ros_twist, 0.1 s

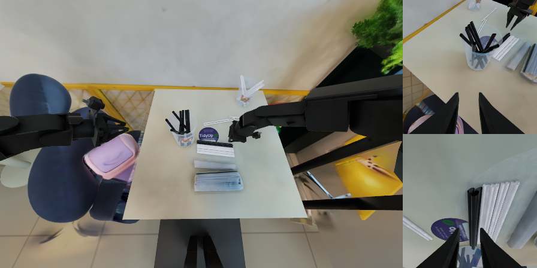R 529 -141 71, 4 26 -97, -99 12 -1, 25. L 467 292 264, 47 -62 -63, -79 -61 0, 25. Base. Camera 219 25 654, 50 -2 -87, 0 -100 3

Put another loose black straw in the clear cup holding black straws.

right_twist: {linear: {x: 0.003, y: -0.008, z: -0.027}, angular: {x: 0.00, y: 0.00, z: 0.00}}
right_gripper: {position: 0.026}
left_twist: {linear: {x: 0.000, y: 0.000, z: 0.000}, angular: {x: 0.00, y: 0.00, z: 0.00}}
left_gripper: {position: 0.026}
cmd_vel: {linear: {x: 0.000, y: 0.000}, angular: {z: 0.00}}
